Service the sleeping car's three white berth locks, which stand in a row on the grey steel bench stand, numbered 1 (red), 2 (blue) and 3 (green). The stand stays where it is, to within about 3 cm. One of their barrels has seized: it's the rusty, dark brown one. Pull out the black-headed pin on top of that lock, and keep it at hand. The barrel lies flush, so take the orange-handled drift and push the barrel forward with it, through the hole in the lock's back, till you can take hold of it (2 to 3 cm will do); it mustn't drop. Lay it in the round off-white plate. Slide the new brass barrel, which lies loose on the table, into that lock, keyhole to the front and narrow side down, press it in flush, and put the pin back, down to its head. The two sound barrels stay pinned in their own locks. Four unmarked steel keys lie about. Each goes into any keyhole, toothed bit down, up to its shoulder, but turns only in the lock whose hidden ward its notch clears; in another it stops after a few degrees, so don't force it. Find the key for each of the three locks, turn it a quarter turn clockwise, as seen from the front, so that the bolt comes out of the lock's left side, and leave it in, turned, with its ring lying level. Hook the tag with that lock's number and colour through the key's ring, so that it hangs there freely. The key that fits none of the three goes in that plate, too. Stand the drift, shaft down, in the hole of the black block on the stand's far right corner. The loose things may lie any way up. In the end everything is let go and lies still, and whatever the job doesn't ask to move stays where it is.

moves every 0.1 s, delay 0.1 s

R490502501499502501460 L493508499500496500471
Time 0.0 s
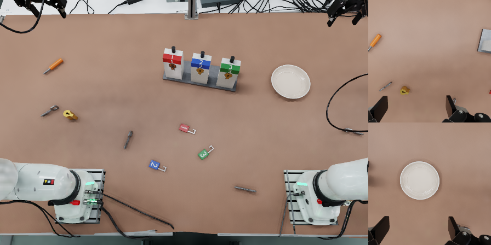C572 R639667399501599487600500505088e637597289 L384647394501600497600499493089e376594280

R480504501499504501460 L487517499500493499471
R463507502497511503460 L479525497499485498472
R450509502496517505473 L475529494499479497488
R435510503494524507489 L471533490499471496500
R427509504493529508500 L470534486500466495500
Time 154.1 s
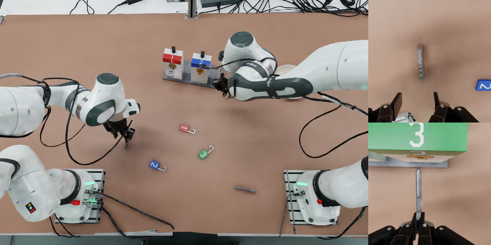C572 R541731363501600498598499479007e617603295 L423740311490595470593499464052e375592268

R502498505
R501499505
R501500506
R500500507
R500500507
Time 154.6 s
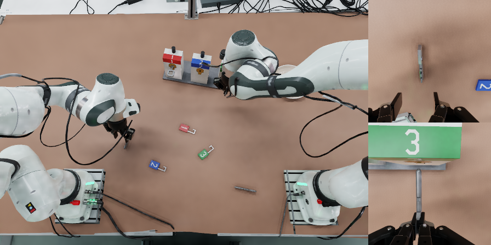C572 R542730364501600499598499478007e617603295 L423740312490595470593499464052e375592268

R499500507
R498500507
R497500506
R496500506
R496500506
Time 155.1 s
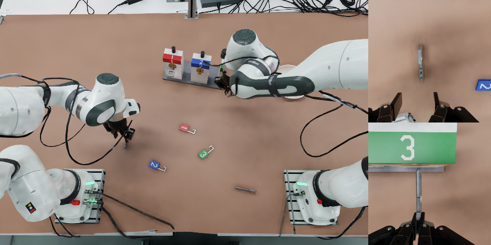C572 R543730365501600499598499478007e617603295 L423740312490595470593499464052e375592268

R496500506
R496500506
R496501505
R497502504
R498503503
R498503503
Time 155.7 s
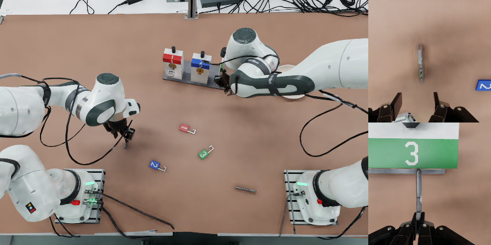C572 R542729367501600500598499478007e617603296 L423740312490595470593499464052e375592268

R499503503
R500502503
R500502503
R501501504
R501500506
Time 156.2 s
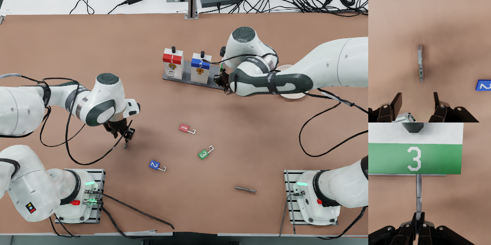C572 R542730368501600500598499479007e617603297 L423740312490595470593499464052e375592268

R501500506
R501500507
R501500507
R501500506
R501500506
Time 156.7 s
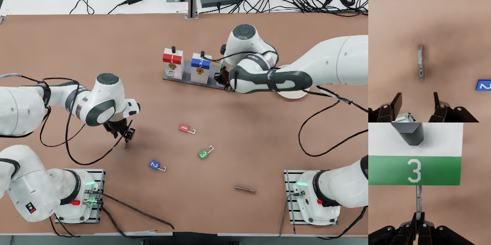C572 R543730371501600500598499479007e617604298 L423740312490595470593499464052e375592268

R501501507
R501501505
R501501506
R501500506
R501500505
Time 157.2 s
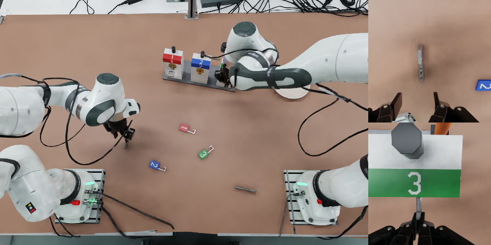C572 R543730373501600500598499479007e617605300 L423740312490595470593499464052e375592268

R501500506
R501501507
R501501505
R501501505
R501500505
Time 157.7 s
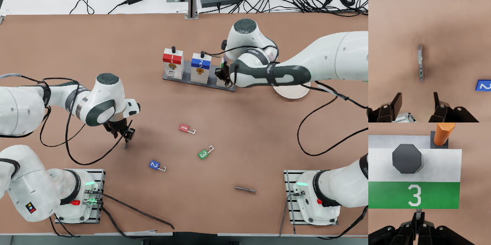C572 R544730376501600500598499479007e617606301 L423740312490595470593499464052e375592268

R501500506
R501500509
R502500511
R502500514
R500500500
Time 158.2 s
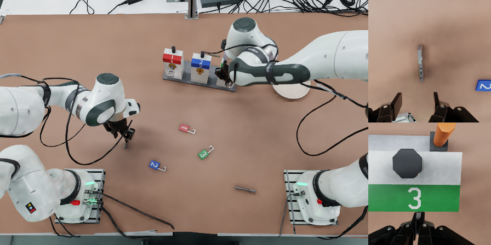C572 R544730376501600499598498479007e617606302 L423740312490595470593499464052e375592268

R500500500500500500493
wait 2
R501500502
R501499504
R501499507
R502499509
R502499511
R502500512
R502500512502501505493
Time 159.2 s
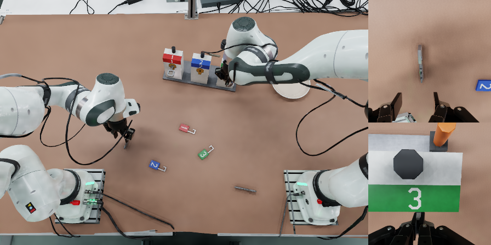C572 R544730376502600498598498479007e617606302 L423740312490595470593499464052e375592268

R501500511503501509493
R501500511504501514493
R501499511505501517493
R502497512506501517493
R502497512507502515493
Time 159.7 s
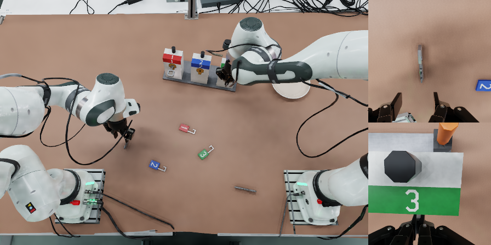C572 R544731376493600498598506480007e618605301 L423740312490595470593499464052e375592268

R502497512507502514493
R502497512506503513493
R502497512506503513493
R502497512506503513493
R502497512506504513493
